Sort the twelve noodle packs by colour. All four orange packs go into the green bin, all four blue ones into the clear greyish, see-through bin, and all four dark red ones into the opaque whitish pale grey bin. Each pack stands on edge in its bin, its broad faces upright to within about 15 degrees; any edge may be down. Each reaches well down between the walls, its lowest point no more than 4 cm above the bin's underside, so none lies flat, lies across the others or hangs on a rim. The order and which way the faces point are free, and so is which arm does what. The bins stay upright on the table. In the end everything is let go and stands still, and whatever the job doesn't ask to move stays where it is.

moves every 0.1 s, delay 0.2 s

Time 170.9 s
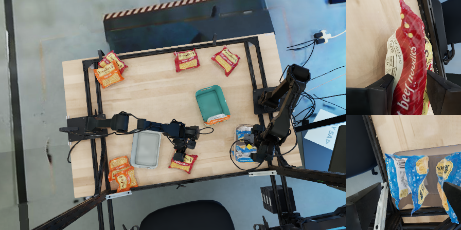C581 R592825258479594474514529595079 L513857245516564424477428435030

L501484500
L501483500
L501481500
L502481500
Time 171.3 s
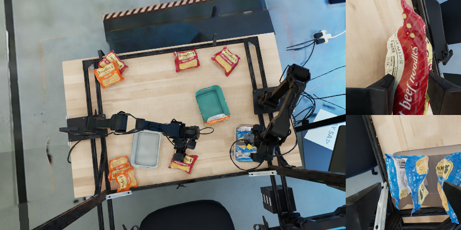C581 R592825258479594474514529595079 L513853245516564425477428434030

L501485499
L501484500
L500484499
L502481501
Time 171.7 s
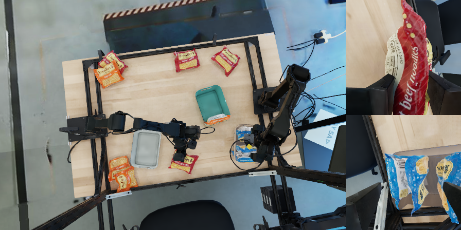C581 R592825258479594474514529595079 L514848245516564425477428434030

L500481499
L501481500
L501481500
L501485500
